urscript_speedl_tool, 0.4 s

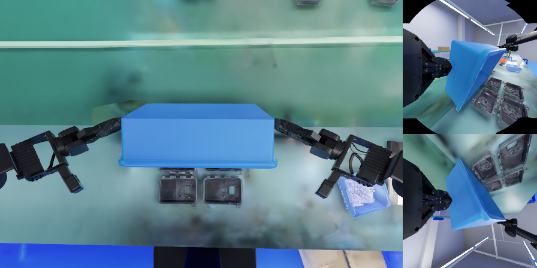R 193 664 79, -82 35 46, -27 -93 23, 0. L -247 664 83, 83 34 44, -27 94 -23, 0. Camera 881, -3 100 7, 100 3 0

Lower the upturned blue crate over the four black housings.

speedl(in_tool([0.046, -0.008, -0.025, -0.08, -0.01, -0.27]), a=5) # right
rq_move(255) # right
speedl(in_tool([0.045, 0.010, -0.025, 0.06, 0.00, 0.26]), a=5) # left
rq_move(255) # left
